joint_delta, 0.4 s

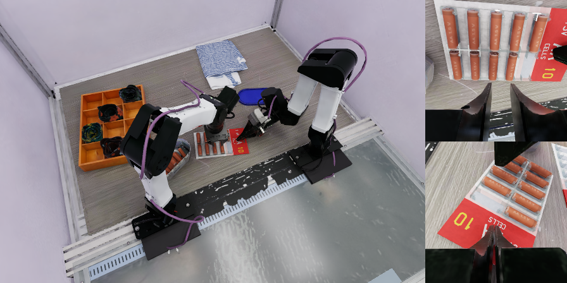R joints 27 100 10 55 -62 -48, 166 -65 21, -7 96 -27, 96 14 25, 0. L joints -61 95 61 -40 -12 -46, 170 33 60, 29 -13 -95, -23 -97 6, 23. Camera -265 248 873, 47 -21 -86, -42 -91 0

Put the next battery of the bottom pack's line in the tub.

R500516490452529511500 L479553548512508524499
